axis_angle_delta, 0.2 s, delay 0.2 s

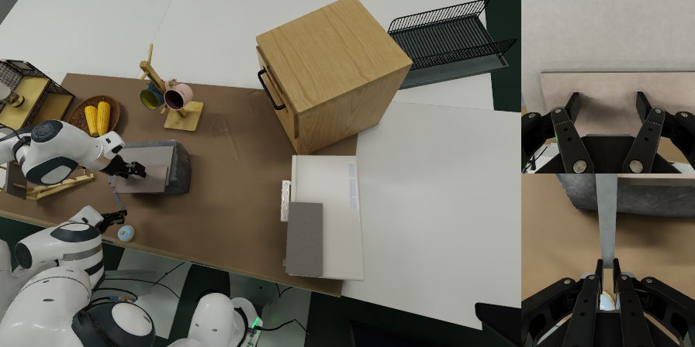R 288 99 78, 47 7 -88, 19 -98 2, 14. L 431 57 137, 1 -1 -100, 19 -98 1, 71. Camera 255 -583 921, 30 20 -93, 20 -97 -15

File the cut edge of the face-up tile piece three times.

right position: 1.7 -2.5 0.0; rotation: 0.54 0.84 -0.11 1.6; gripper: 0.0
left position: 0.0 -0.6 -0.8; rotation: 0.37 0.93 0.04 0.7; gripper: 7.0
